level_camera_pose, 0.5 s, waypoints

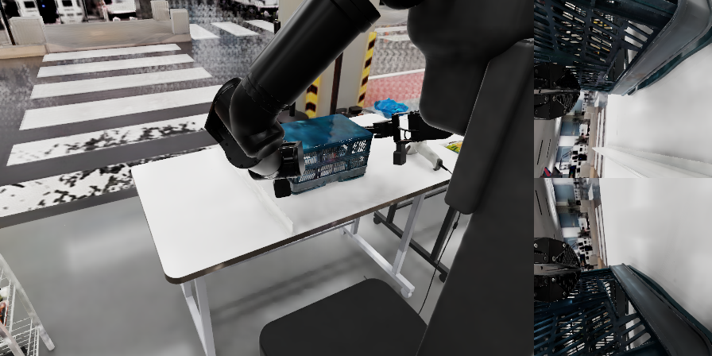R 325 548 1161, -69 38 62, -71 -14 -69, 0. L 19 543 1016, -7 37 93, -98 12 -13, 0. Camera 660, 0 55 84, 100 -1 0
R581637540431538562429486431000 L505636504493537593402512487000

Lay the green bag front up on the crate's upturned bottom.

R592621537431536563428483432041 L502618496497539592402517490040
